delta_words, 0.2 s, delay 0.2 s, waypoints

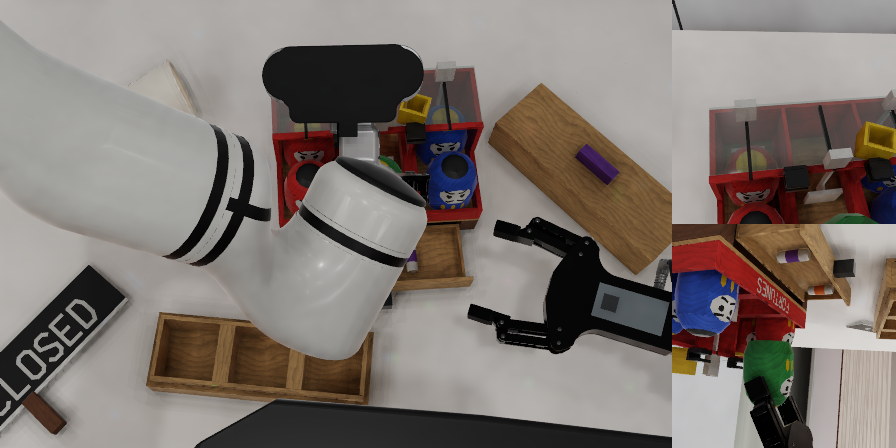R 127 566 177, -93 13 35, -33 11 -94, 63. L 37 620 280, 9 87 49, 100 -8 -5, 51. Camera 764, 0 93 36, 100 0 0

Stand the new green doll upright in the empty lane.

R right 0 tipaway 0 open 1 L right 7 down 26 away 25 tipnear 3 ccw 7 tipleft 4 close 41
